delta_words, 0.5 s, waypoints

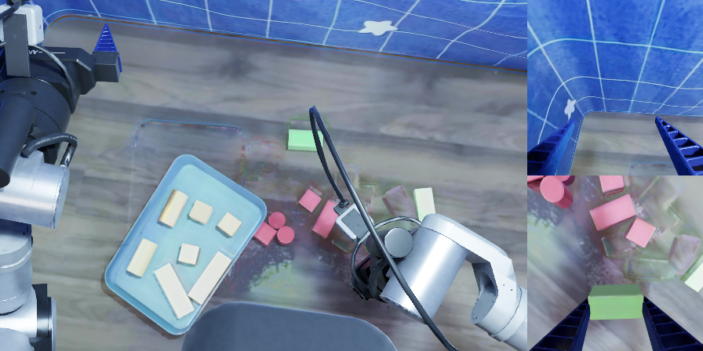R 181 1070 77, -11 99 12, 75 0 66, 60. L -260 803 366, 4 47 88, 100 1 -5, 103. Camera 1135, 0 98 20, 100 0 0

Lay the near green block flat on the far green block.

R left 2 up 7 away 17 tipaway 1 cw 2 close 14 L left 1 tipaway 0
